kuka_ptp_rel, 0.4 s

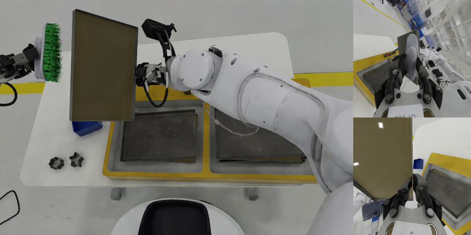R joints -16 -57 -10 -75 43 -5 21, 542 16 296, 35 82 -46, 32 -56 -76, 2. L joints 65 -43 -68 -81 -31 -26 -51, 520 208 435, 46 -89 0, -49 -25 83, 23. Camera 145 -211 867, 42 17 -89, 4 -98 -17

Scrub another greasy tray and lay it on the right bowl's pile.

R: PTP_REL {A1 -3.04, A2 -2.12, A3 2.27, A4 -0.55, A5 -9.63, A6 6.73, A7 -15.24}
R: GRIP(0.0)
L: PTP_REL {A1 0.77, A2 6.00, A3 -2.72, A4 -8.19, A5 18.18, A6 -4.35, A7 9.90}
L: GRIP(0.0)
